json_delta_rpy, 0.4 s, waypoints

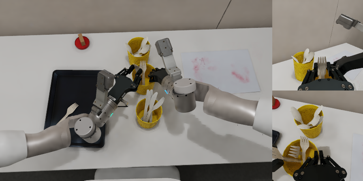R 530 -90 103, 66 23 -71, 32 -95 -2, 5. L 502 -16 165, 80 -60 -2, -58 -79 18, 25. Camera 149 -10 852, 38 -1 -93, -3 -100 0

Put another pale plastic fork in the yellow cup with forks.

{"right": {"position": {"x": -0.1, "y": 0.2, "z": 0.0}, "grip": 0.00}, "left": {"position": {"x": -1.0, "y": 2.2, "z": -17.6}, "rotation": {"roll": -0.2, "pitch": -0.3, "yaw": 0.0}, "grip": 0.00}}
